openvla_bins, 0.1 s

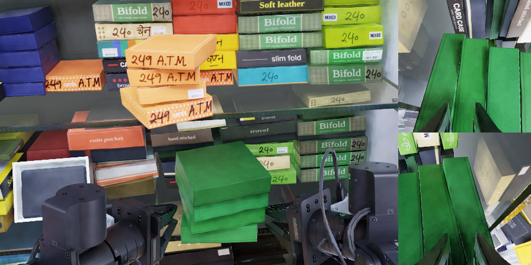R 116 131 667, -61 -4 79, 16 97 18, 21. L -48 130 660, 56 -21 80, 4 -96 -27, 21. Camera 422, -3 -92 -39

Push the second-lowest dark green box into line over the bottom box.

125 129 127 128 131 131 57 129 128 129 128 129 128 57
